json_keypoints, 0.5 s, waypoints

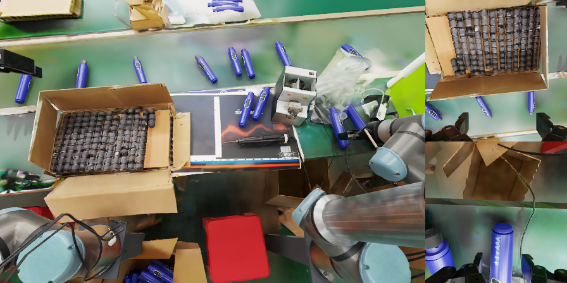R 414 -506 56, 37 5 -93, -15 99 0, 55. L 378 441 412, 45 2 -89, 0 100 2, 87. Camera 70 8 758, 40 1 -92, 2 -100 0
{"right": {"points": [369.8, -512.3, 167.1, 419.7, -543.0, 55.8, 408.5, -468.5, 55.7]}, "left": {"points": [323.8, 439.3, 519.5, 377.6, 494.9, 413.3, 377.9, 387.8, 411.3]}}

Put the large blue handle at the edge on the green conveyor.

{"right": {"points": [382.4, -510.1, 136.2, 431.6, -540.5, 24.6, 421.0, -466.2, 24.9]}}
